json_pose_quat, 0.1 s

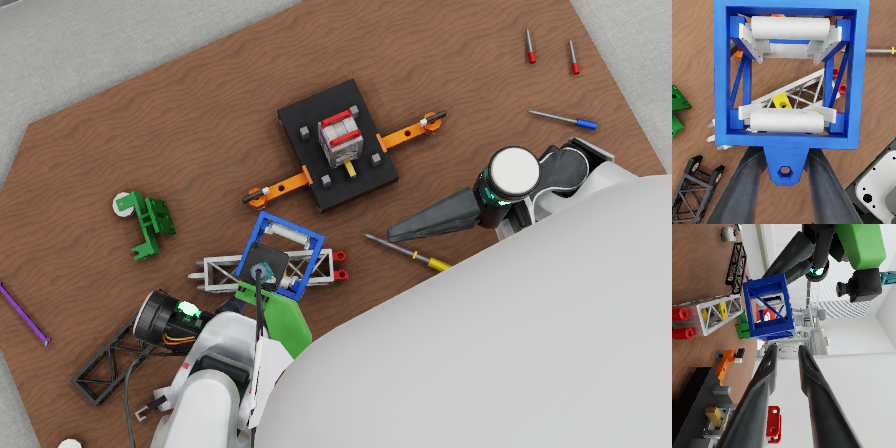R 222 -57 133, 12 99 -2, 7 1 100, 15. L 238 68 107, 45 -43 -78, -73 -68 -5, 20. Camera 151 45 817, 15 -8 -99, -45 -89 0
{"right": {"position": [0.222, -0.057, 0.133], "rotation": [0.018, 0.069, 0.710, 0.701], "gripper": 0.015}, "left": {"position": [0.238, 0.068, 0.107], "rotation": [0.110, 0.862, -0.386, 0.310], "gripper": 0.020}}

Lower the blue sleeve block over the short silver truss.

{"right": {"position": [0.223, -0.051, 0.132], "rotation": [0.019, 0.043, 0.717, 0.696]}, "left": {"position": [0.236, 0.063, 0.106], "rotation": [0.114, 0.854, -0.401, 0.311], "gripper": 0.000}}
